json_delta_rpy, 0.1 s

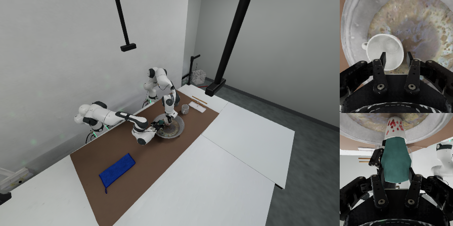R 599 58 210, -32 87 -38, -94 -34 2, 54. L 576 191 113, -15 11 -98, 82 -54 -19, 46. Camera 1180 -403 1127, -48 49 -72, 71 70 0

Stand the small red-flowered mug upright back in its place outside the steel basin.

{"right": {"position": {"x": -0.1, "y": 0.0, "z": -0.4}, "grip": 0.16}, "left": {"position": {"x": 0.1, "y": -0.4, "z": -0.1}}}
